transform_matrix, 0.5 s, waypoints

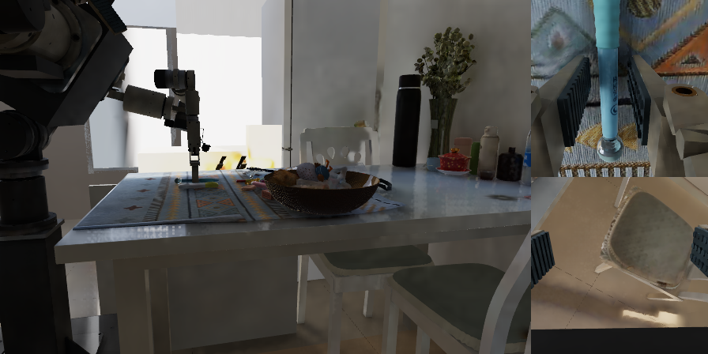R 212 -486 338, 56 -1 -83, 46 -83 32, 76. L 293 167 19, 0 0 -100, 0 -100 0, 23. Camera 273 -960 214, 22 96 -17, 98 -22 0
right matrix: 0.687 0.457 0.564 0.212 0.558 -0.829 -0.008 -0.486 0.464 0.321 -0.826 0.338; gripper: 0.076
left matrix: 1.000 0.000 0.003 0.293 0.000 -1.000 -0.004 0.167 0.003 0.004 -1.000 0.019; gripper: 0.023

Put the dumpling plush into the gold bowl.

left matrix: 1.000 0.000 0.006 0.294 0.000 -1.000 -0.007 0.168 0.006 0.007 -1.000 0.031; gripper: 0.024
